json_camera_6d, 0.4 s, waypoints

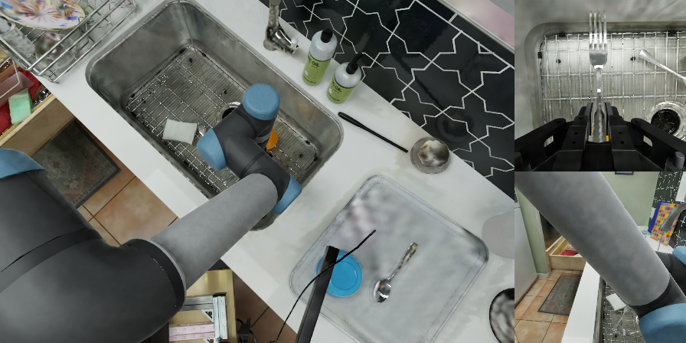R -19 -53 880, -10 31 94, -72 -68 15, 14. Camera 1055, 0 -22 -98
{"arm": {"position": [-0.019, -0.053, 0.880], "rotation": [-0.689, 0.663, -0.293, -0.718, -0.679, 0.150], "gripper": 0.014}}

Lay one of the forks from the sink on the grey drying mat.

{"arm": {"position": [0.036, -0.064, 0.718], "rotation": [-0.689, 0.665, -0.287, -0.718, -0.680, 0.150], "gripper": 0.000}}
